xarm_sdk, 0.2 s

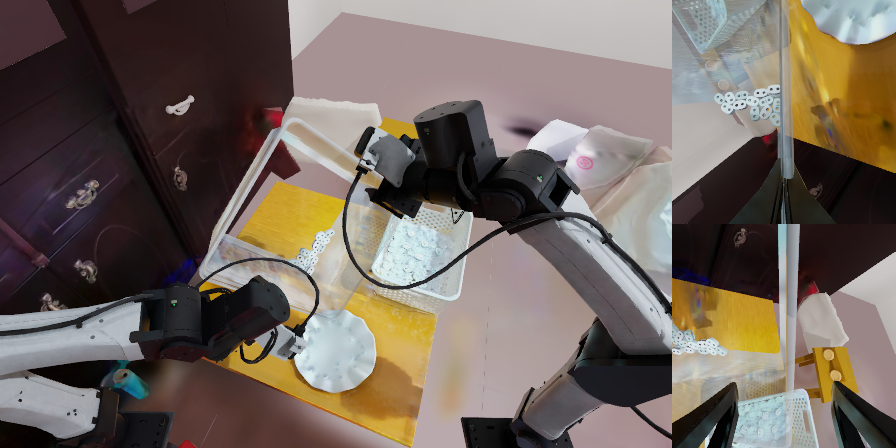R 317 -93 427, 71 46 -53, 70 -42 58, 65. L 193 89 232, 71 -27 -65, -43 56 -71, 3. Camera -122 -9 812, 65 -2 -76, 1 -100 3
right.set_servo_cartesian([316.9, -92.7, 427.3, 132.5, -38.3, 93.1])
right.set_gripper_position(562)
left.set_servo_cartesian([193.3, 89.4, 232.3, -132.4, 16.5, -125.1])
left.set_gripper_position(22)

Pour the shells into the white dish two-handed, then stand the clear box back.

right.set_servo_cartesian([321.7, -90.8, 422.4, 132.5, -38.3, 92.8])
right.set_gripper_position(559)
left.set_servo_cartesian([193.3, 89.4, 232.3, -132.4, 16.6, -125.2])
left.set_gripper_position(0)
